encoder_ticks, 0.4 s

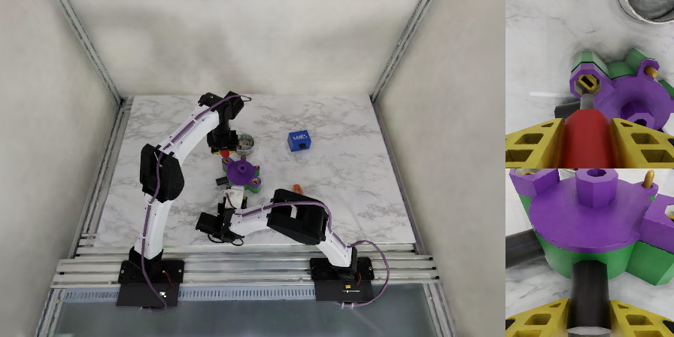R joints 76 124 70 -21 63 74, 251 37 25, 89 -14 -43, -15 -99 0, 26. L joints -30 128 124 -83 -1 -36, 380 78 122, 4 -2 -100, 7 -100 2, 30. Camera -171 -4 943, 51 -2 -86, -1 -100 1
2913,3464,2843,1805,2770,2894,26,1709,3507,3460,1103,2039,1643,30

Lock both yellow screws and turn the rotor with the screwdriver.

2913,3464,2843,1805,2770,2894,0,1709,3509,3457,1115,2033,1644,0
